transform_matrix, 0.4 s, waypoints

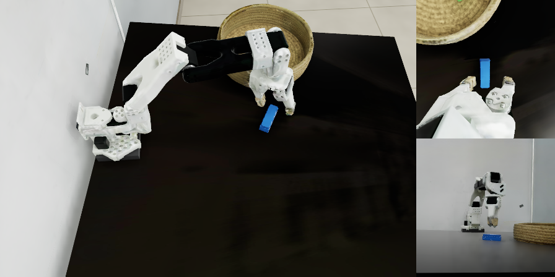R 280 20 51, 7 1 -100, 88 -48 6, 42. Camera 134 -310 553, 3 47 -88, 100 -7 0
matrix: 0.479 0.875 0.068 0.280 0.877 -0.481 0.007 0.020 0.038 0.057 -0.998 0.051; gripper: 0.042

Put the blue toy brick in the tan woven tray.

matrix: 0.485 0.873 0.051 0.277 0.874 -0.486 0.005 0.020 0.029 0.042 -0.999 0.021
